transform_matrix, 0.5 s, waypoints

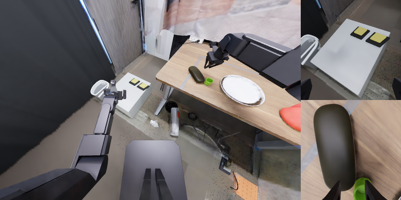R 683 -350 102, 19 3 -98, 13 -99 0, 28. L 601 279 -52, 83 11 -54, 2 -99 -16, 99. Base. Camera 218 23 471, 50 0 -87, 0 -100 0
right matrix: 0.973 0.129 0.192 0.683 0.126 -0.992 0.028 -0.350 0.194 -0.003 -0.981 0.102; gripper: 0.028
left matrix: 0.552 0.023 0.834 0.601 -0.125 -0.986 0.109 0.279 0.825 -0.164 -0.541 -0.052; gripper: 0.099
base: 0.000 0.000 0.000

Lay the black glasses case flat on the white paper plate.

right matrix: 0.965 0.184 0.188 0.681 0.182 -0.983 0.029 -0.339 0.190 0.006 -0.982 0.094; gripper: 0.100
left matrix: 0.552 0.023 0.834 0.601 -0.125 -0.986 0.110 0.279 0.825 -0.165 -0.541 -0.052
